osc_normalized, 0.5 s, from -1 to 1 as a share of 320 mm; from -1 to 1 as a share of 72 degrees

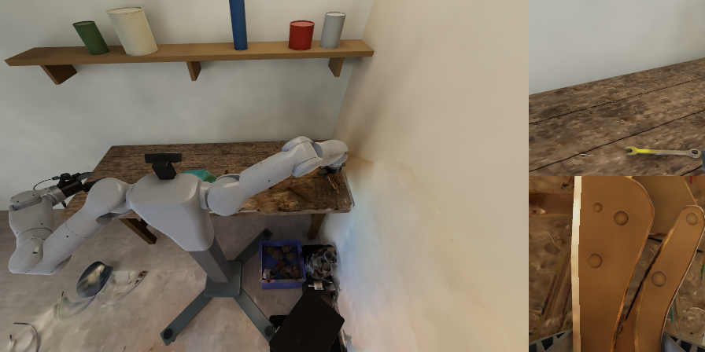R 317 -704 107, 26 -22 -94, 22 -94 28, 38. L 248 505 215, 84 -47 -26, -48 -88 3, 83. Camera -399 -332 942, 65 0 -76, -1 -100 -2

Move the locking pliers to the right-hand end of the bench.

[0.004, -0.097, -0.204, 0.012, -0.039, -0.082, 1.00, 0.000, 0.000, 0.000, 0.000, 0.000, 0.000, -1.00]
